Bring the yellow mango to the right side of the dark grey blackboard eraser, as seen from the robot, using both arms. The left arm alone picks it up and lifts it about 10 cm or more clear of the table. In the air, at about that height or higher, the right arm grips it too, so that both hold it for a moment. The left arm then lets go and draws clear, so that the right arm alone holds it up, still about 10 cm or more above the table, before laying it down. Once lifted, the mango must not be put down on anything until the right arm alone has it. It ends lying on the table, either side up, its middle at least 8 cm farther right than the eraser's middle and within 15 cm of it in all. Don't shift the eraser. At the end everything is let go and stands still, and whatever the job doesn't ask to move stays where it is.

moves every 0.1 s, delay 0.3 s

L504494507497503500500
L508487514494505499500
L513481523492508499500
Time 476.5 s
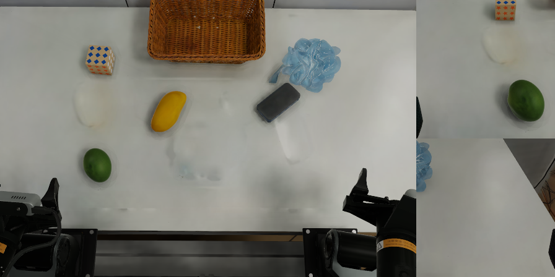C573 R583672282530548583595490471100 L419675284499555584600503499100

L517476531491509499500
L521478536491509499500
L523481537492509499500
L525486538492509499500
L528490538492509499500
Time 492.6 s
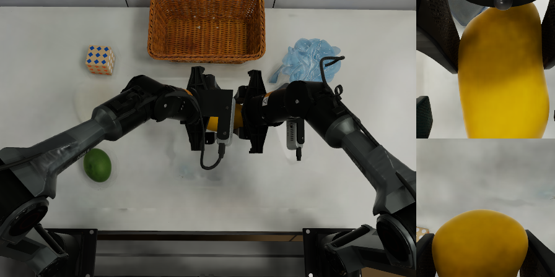C573 R515698322454587518500520402055 L507696323548585520498524403087

R497491502502500502500 L498507499
R497493502 L491499498
R498495502 L484492497
R506493507501501501500 L476485494
R515490512501502502500 L471480491
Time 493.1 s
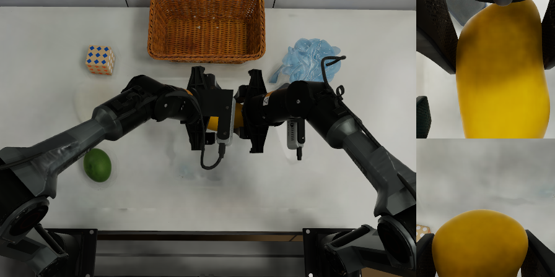C573 R515697322453586519500521402055 L507696323548585520498523403088

R524487517501503502500 L469478489
R529485519501503502500 L469478488
R532484518501502502500 L469479488
R533484517501502503500 L469479488
R534484514501501503500 L473482488497501501500
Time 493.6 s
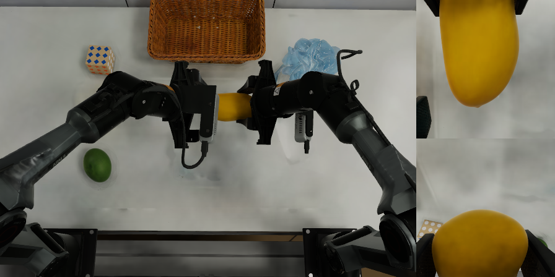C573 R520693327451585522495522403055 L498689323548585521499525403088

R535485513502501503500 L477485488497501500500
R535486511502501503500 L485491490497501500500
R536487510503501503500 L493496492
R537488509504500503500 L497500493
R537489508504500503500 L499501493
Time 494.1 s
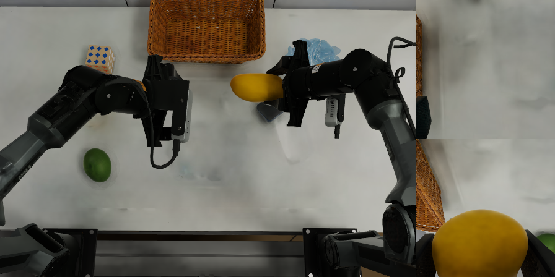C573 R535686334449582526490524403055 L487680321548585522498526403088

R538491506504500503500 L499500493
R538494505504500503500 L499500493
R539500504504500503500 L499500495
R539504503504500503500 L499501496
R538511502504500503500 L500501498
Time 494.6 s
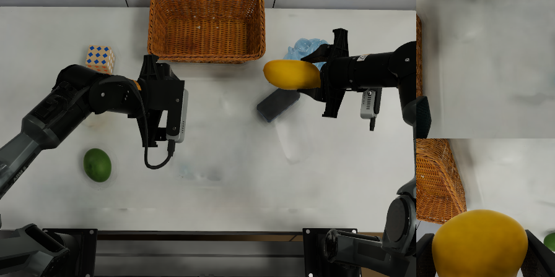C573 R551681338446578533486530406055 L486679320548585521497525403088

R537515501503500503500
R533524499501501503500
R529532497498501503500
R522539495496500503500
R517542495494500503500
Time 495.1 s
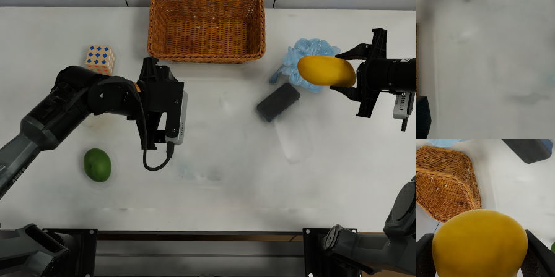C573 R568682339445573540483537409055 L486679319548586519497523403088

R513545495493501503500
R511546496492502502500
R508548495490502502500
R505548494489501502500
R503549492488500501500
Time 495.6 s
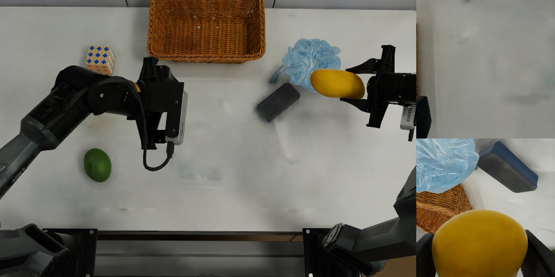C573 R576696338443573537482532407055 L486679319548586519497523403088

R501549490487500501500
R499550489486499500500
R497549488485498500500
R495547488484498500500
R496543488485499500500
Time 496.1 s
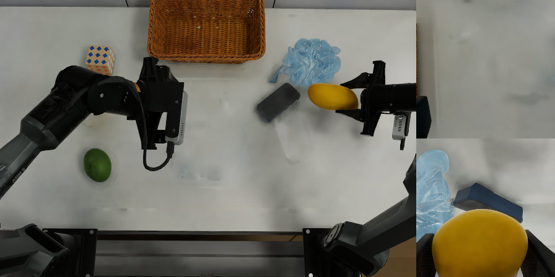C573 R579713337441576528479519404055 L486679319548586519497523403088

R498534491488499499500
R499526493491499499500
R499517495494500499526
R499511496496500499526
R499507497497500499515
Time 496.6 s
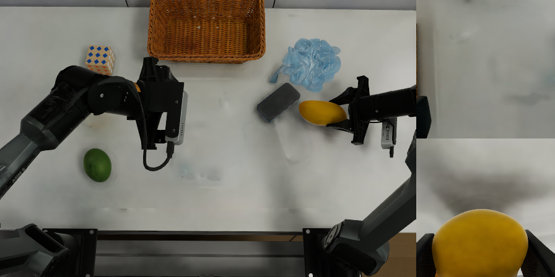C573 R577728333440579513481502402055 L486679319548586519497523403088

R499507497
R500507497
R500507497
R500505497
R502493498502499500500
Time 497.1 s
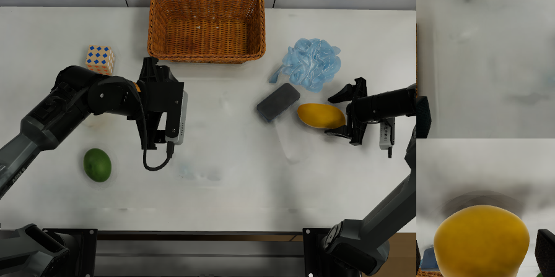C573 R577730333441580511481499402080 L486679319548586519497523403088

R504482499506500499500
R505473498509499499500
R505470497510500499500
R503472497509500501500
R499480497506500502500
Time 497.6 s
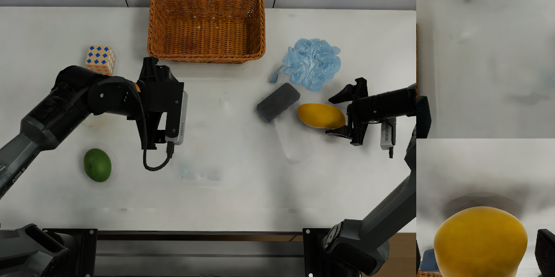C573 R578729333442581512481502402080 L486679319548586519497523403088

R498483496504499502500
R498484496504499502500
R499484496504500502500
R499485496504500502500
R498487496504500502500
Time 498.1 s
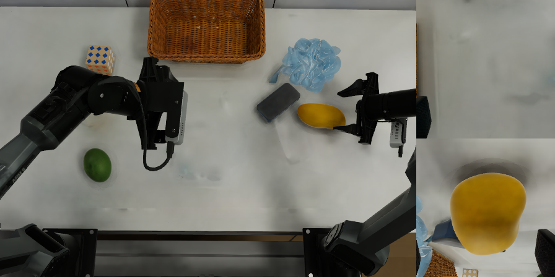C573 R580721333444581520482511402080 L486679319548586519497523403088

R498487496504499502500
R498487497504499502500
R498488497503500502500
R497491497
R497494497
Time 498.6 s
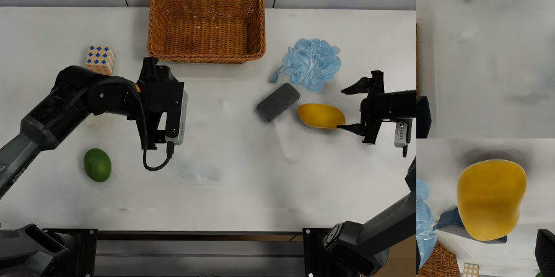C573 R581717333445580524482516403080 L486679319548586519497523403088

R496495497
R496495497
R497495496
R497496497
R498498498
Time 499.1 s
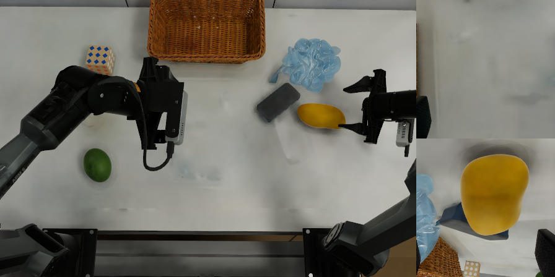C573 R581715333445580525482518403080 L486679319548586519497523403088

hold
hold
hold
hold
hold
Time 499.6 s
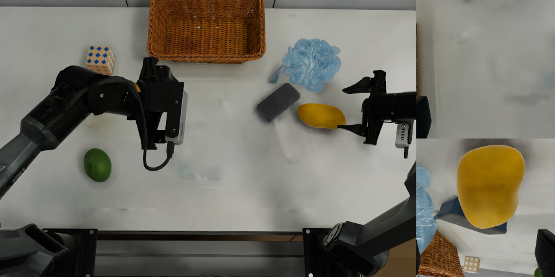C573 R580714332443578526481518403080 L486679319548586519497523403088

hold
hold
hold
hold
hold
